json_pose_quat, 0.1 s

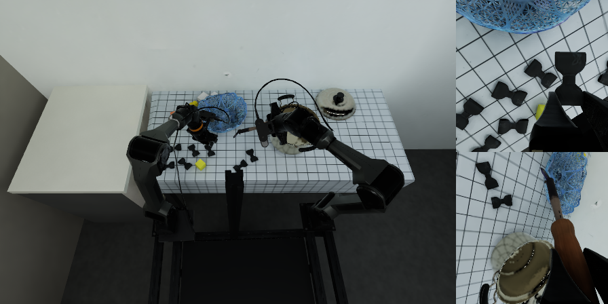R 284 -109 278, 52 21 -83, 79 25 56, 30. L 316 138 104, 2 -24 -97, -51 -83 20, 33. Camera -197 43 1008, 46 1 -89, -3 -100 -2
{"right": {"position": [0.284, -0.109, 0.278], "rotation": [0.156, 0.562, 0.774, 0.246], "gripper": 0.030}, "left": {"position": [0.316, 0.138, 0.104], "rotation": [0.117, 0.957, -0.262, 0.041], "gripper": 0.033}}

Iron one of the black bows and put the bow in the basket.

{"right": {"position": [0.309, -0.072, 0.283], "rotation": [0.167, 0.551, 0.776, 0.256], "gripper": 0.000}, "left": {"position": [0.327, 0.142, 0.114], "rotation": [0.127, 0.967, -0.217, 0.031], "gripper": 0.000}}
